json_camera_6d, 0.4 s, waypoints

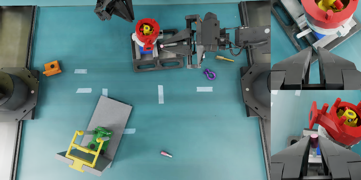R 92 -137 569, -92 1 38, -4 -100 -5, 9. L -15 -239 608, 57 51 65, -50 84 -22, 7. Camera 673, -2 -23 -97
{"right": {"position": [0.092, -0.137, 0.569], "rotation": [-0.383, 0.062, -0.922, -0.037, -0.998, -0.052], "gripper": 0.009}, "left": {"position": [-0.015, -0.239, 0.608], "rotation": [0.658, 0.197, -0.727, -0.495, 0.840, -0.221], "gripper": 0.007}}

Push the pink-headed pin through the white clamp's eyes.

{"right": {"position": [0.093, -0.179, 0.553], "rotation": [-0.123, -0.155, -0.980, -0.042, -0.986, 0.161], "gripper": 0.000}, "left": {"position": [-0.015, -0.239, 0.609], "rotation": [0.658, 0.197, -0.727, -0.493, 0.842, -0.219], "gripper": 0.007}}
